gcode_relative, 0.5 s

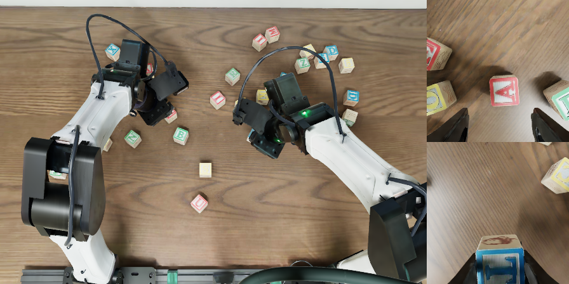R 327 -79 98, 23 30 -93, 87 -48 6, 30. L 409 148 81, 26 -27 -93, -81 -59 -5, 47. Camera 24 36 911, 33 -2 -94, 0 -100 2

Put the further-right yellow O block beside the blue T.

T1 G91 G1 X-31.3 Y48.0 Z-0.1 A-0.3 B0.0 C13.5 S23.1
T2 G91 G1 X35.4 Y24.8 Z-3.1 A-0.3 B0.9 C11.2 S48.4
